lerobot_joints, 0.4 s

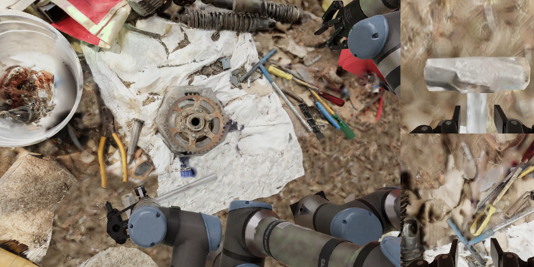R joints -93 -100 -97 -73 98 96, 543 -300 196, 0 14 -99, -99 17 2, 40. L joints -31 -76 -149 -45 90 -32, 254 341 28, 0 0 -100, 100 2 0, 42. Camera 365 302 899, 5 -22 -98, -34 -92 19
{"right_j1.pos": -93.0, "right_j2.pos": -100.4, "right_j3.pos": -97.3, "right_j4.pos": -72.6, "right_j5.pos": 98.0, "right_j6.pos": 96.5, "right_grip.pos": 46, "left_j1.pos": -31.1, "left_j2.pos": -75.7, "left_j3.pos": -149.2, "left_j4.pos": -45.2, "left_j5.pos": 89.9, "left_j6.pos": -32.2, "left_grip.pos": 48}

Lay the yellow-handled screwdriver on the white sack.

{"right_j1.pos": -93.0, "right_j2.pos": -100.4, "right_j3.pos": -97.3, "right_j4.pos": -72.6, "right_j5.pos": 98.0, "right_j6.pos": 96.5, "right_grip.pos": 46, "left_j1.pos": -28.3, "left_j2.pos": -71.1, "left_j3.pos": -136.4, "left_j4.pos": -64.9, "left_j5.pos": 88.7, "left_j6.pos": -28.4, "left_grip.pos": 48}
